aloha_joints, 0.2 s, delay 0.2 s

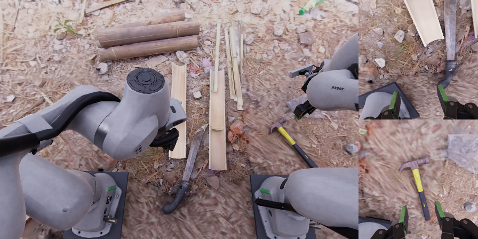R joints 1 -27 -17 -168 -20 136 -25, 289 -436 191, -10 -8 -99, 46 -89 3, 50. L joints -24 -43 -37 -167 -29 119 -15, 145 114 229, -9 8 -99, -31 -95 -4, 66. Camera -22 19 858, 39 2 -92, 2 -100 -2
[-0.416, -0.749, -0.642, -2.914, -0.513, 2.085, -0.258, 0.76, 0.023, -0.465, -0.292, -2.934, -0.341, 2.379, -0.428, 0.57]

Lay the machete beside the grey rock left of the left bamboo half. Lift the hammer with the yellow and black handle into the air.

[-0.377, -0.505, -0.784, -2.822, -0.570, 2.173, -0.287, 0.75, 0.033, -0.302, -0.290, -2.910, -0.377, 2.443, -0.454, 0.57]
